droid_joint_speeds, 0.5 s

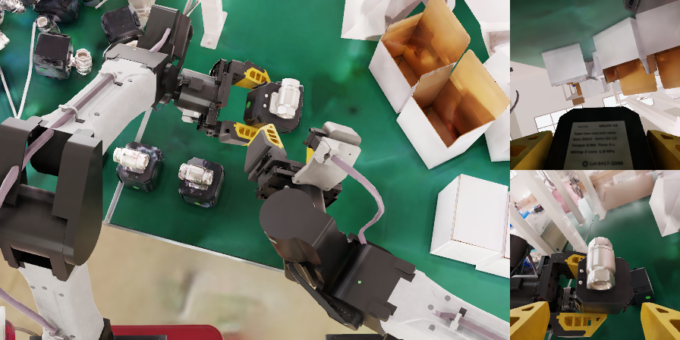R joints 55 58 34 1 50 44, 272 -59 244, 97 5 -24, -6 -90 -43, 59. L joints -15 114 79 -34 67 -97, 361 -24 153, -10 -92 -37, 95 -20 25, 62. Camera -11 4 864, 36 -2 -93, -1 -100 2

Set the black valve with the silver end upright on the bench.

[-0.38, 0.38, 0.02, 0.53, -0.36, -0.11, 0.38, 0.00, 0.00, 0.00, 0.00, 0.00, 0.01, 0.52]
